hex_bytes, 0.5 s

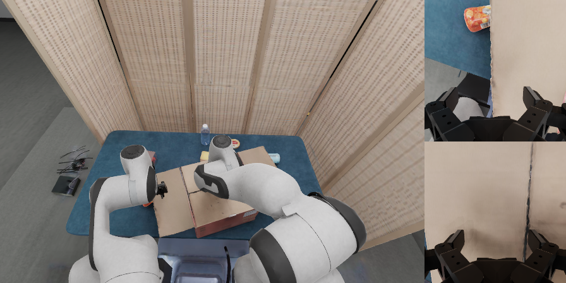R 30 885 495, -4 99 11, 31 12 -94, 85. L -247 817 345, -4 100 -4, 94 5 33, 85. Camera 1080, 1 78 63, 100 -2 0

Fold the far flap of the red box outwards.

8048058038008008000038027FA8077FB7FE807004
